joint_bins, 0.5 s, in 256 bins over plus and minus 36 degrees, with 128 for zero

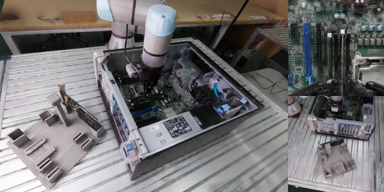R joints 64 -90 136 -135 -88 -116, 392 -33 51, -1 4 -100, -100 -1 1, 11. Camera 721 -273 495, -55 38 -74, 42 90 15

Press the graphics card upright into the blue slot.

128 119 123 142 128 128 23
